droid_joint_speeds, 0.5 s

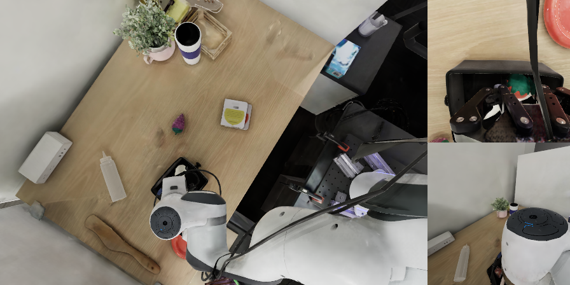R joints 35 42 -3 -100 3 142 39, 560 357 47, 0 0 -100, 16 99 0, 40. Camera 537 194 902, 4 -7 -100, -86 -51 0

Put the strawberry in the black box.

[0.00, 0.02, 0.00, 0.01, 0.00, 0.01, 0.00, 0.38]
